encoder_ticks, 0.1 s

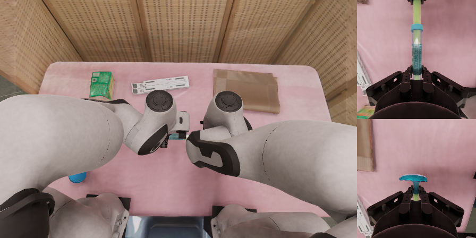R joints 15 -7 7 -167 3 159 60, 317 -126 88, -1 0 -100, -100 -7 1, 17. L joints -21 -4 -13 -163 -2 160 9, 305 49 91, 1 0 -100, -100 -6 -1, 25. Camera 81 -10 878, 36 1 -93, 8 -100 2
2215,1964,2131,151,2086,3857,2727,17,1810,2008,1898,197,2027,3865,2154,25

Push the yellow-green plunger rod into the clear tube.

2217,1949,2141,151,2084,3848,2740,0,1811,2009,1902,197,2029,3862,2150,0
